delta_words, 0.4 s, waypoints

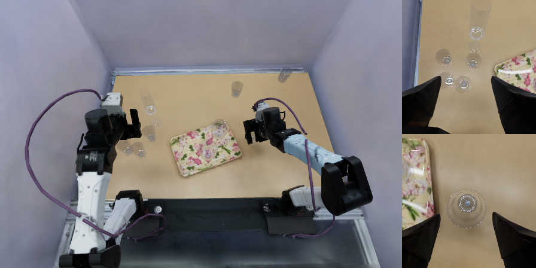R 231 862 474, -23 73 65, 95 0 32, 82. L -279 671 412, 1 48 88, 100 0 -1, 82. Camera 948, -1 88 48, 100 1 0

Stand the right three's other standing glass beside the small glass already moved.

R left 6 down 31 away 17 tipaway 0 close 3 L right 0 open 1
